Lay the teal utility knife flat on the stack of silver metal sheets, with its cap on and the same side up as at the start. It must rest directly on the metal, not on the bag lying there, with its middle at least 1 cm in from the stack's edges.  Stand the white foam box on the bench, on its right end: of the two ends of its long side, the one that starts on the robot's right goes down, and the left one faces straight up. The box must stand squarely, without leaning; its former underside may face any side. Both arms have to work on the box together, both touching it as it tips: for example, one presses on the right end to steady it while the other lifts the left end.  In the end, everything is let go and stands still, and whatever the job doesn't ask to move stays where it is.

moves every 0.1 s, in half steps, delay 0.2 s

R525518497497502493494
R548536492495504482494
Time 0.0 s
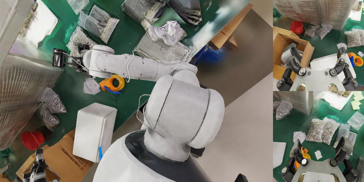C604 R399637270419557515518499598120e520633247 L361599154425554537544501590120e444613080

R558542490494504479490
R557540493495504481493
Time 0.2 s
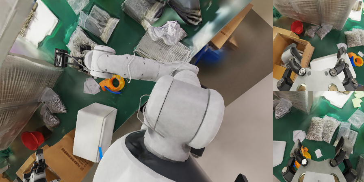C604 R403641269423561515519500598116e522633247 L361599154425554537544501590120e444613080

R558542495495504481491
R559542492497504480494
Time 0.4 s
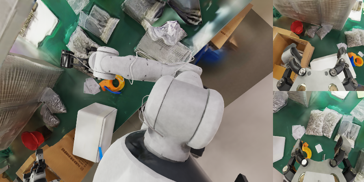C604 R409645268427567515520500598110e525633246 L361599154425554537544501590120e444613080

R559542492497504480491
R559542492495504481493e537486512
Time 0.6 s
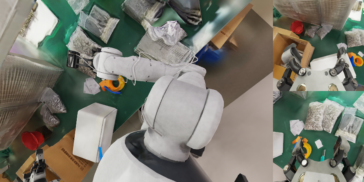C604 R415649267433572515522500598105e529632245 L361599154425554537544501590120e444613080

R560542494495504481490e536484516
R559542492496504478493
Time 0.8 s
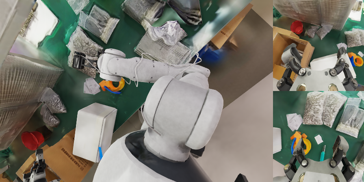C604 R421654266438577514523501597099e532631246 L361599154425554537544501590120e444613080

R558542490494504479491
R557540491495504481493
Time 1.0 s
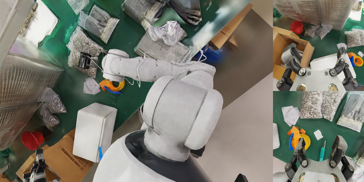C604 R427658265445582513525501597093e536629246 L361599154425554537544501590120e444613080

R559542492495504481490e533482519
R560542494497504480493e533478526
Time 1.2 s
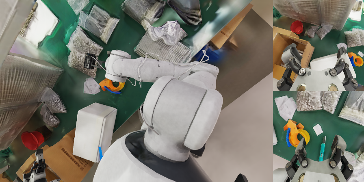C604 R433662264451586512526501596088e538628247 L361599154425554537544501590120e444613080

R561542492496502478491
R560544490494504479494
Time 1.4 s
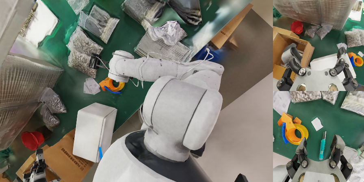C604 R440668263459591511528501596080e542626248 L361599154425554537544501590120e444613080

R555540492495504481491
R547534495496504484493e520480529
